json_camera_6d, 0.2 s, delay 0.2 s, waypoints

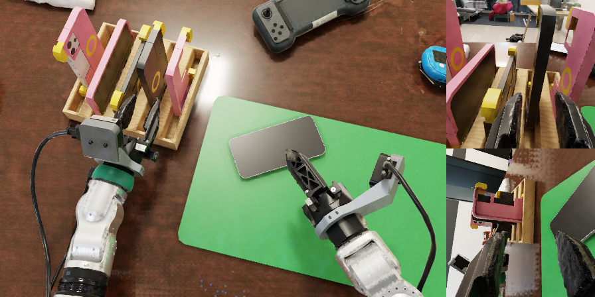R 104 21 621, -45 -73 52, 34 39 85, 45. L -120 -66 678, 30 -90 31, 95 28 -11, 33. Camera 705, 0 -32 -95
{"right": {"position": [0.104, 0.021, 0.621], "rotation": [0.828, -0.557, -0.072, 0.340, 0.395, 0.853], "gripper": 0.045}, "left": {"position": [-0.120, -0.066, 0.678], "rotation": [-0.015, -0.332, -0.943, 0.953, 0.280, -0.114], "gripper": 0.033}}

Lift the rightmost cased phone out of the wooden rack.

{"right": {"position": [0.104, 0.021, 0.621], "rotation": [0.828, -0.557, -0.071, 0.341, 0.397, 0.852], "gripper": 0.046}, "left": {"position": [-0.111, -0.092, 0.690], "rotation": [-0.020, -0.336, -0.942, 0.952, 0.282, -0.120], "gripper": 0.025}}
